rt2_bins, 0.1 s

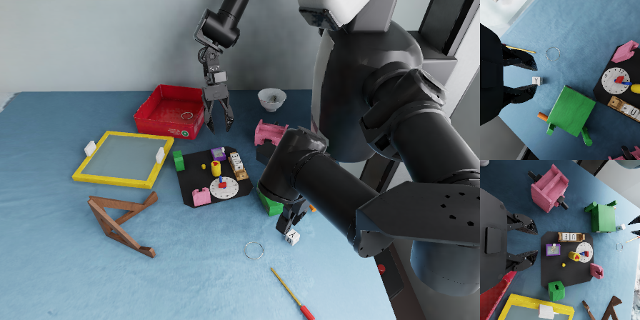R 375 -153 67, -12 39 -91, 96 29 0, 44. L 182 256 64, 6 -4 -100, -71 -70 -2, 37. Camera 315 703 724, -1 -73 -68, -100 1 0

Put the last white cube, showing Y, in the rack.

0 128 128 128 128 128 128 134 126 129 128 128 128 128 152
